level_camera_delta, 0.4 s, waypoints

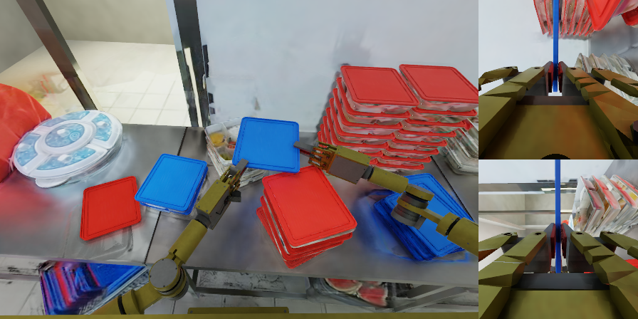R 193 530 511, -87 0 49, 0 100 0, 7. L 12 530 434, 49 0 87, 0 100 0, 7. Base. Head 0 49. Camera 810, 0 76 65, 100 0 0

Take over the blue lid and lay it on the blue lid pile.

R500500500500501500493 L501502499500500499519 B500500500 E500500
